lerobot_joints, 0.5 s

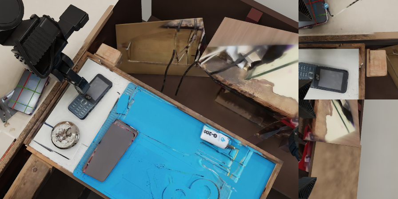R joints 14 -8 0 -126 -6 53 5, 472 -219 107, 80 13 -59, 16 -99 0, 108. L joints -14 71 -35 -100 115 63 46, 282 388 36, 0 -1 -100, 0 -100 1, 108. Camera 141 54 878, 24 14 -96, 51 -86 0
{"right_j1.pos": 13.6, "right_j2.pos": -8.2, "right_j3.pos": 0.2, "right_j4.pos": -125.9, "right_j5.pos": -6.4, "right_j6.pos": 53.3, "right_j7.pos": 4.7, "right_grip.pos": 100, "left_j1.pos": -14.5, "left_j2.pos": 71.0, "left_j3.pos": -34.7, "left_j4.pos": -99.7, "left_j5.pos": 115.4, "left_j6.pos": 62.9, "left_j7.pos": 45.5, "left_grip.pos": 100}

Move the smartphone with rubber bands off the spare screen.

{"right_j1.pos": 13.6, "right_j2.pos": -8.2, "right_j3.pos": 0.2, "right_j4.pos": -125.9, "right_j5.pos": -6.4, "right_j6.pos": 53.3, "right_j7.pos": 4.7, "right_grip.pos": 100, "left_j1.pos": -11.1, "left_j2.pos": 76.2, "left_j3.pos": -33.0, "left_j4.pos": -89.3, "left_j5.pos": 109.0, "left_j6.pos": 60.7, "left_j7.pos": 31.0, "left_grip.pos": 100}
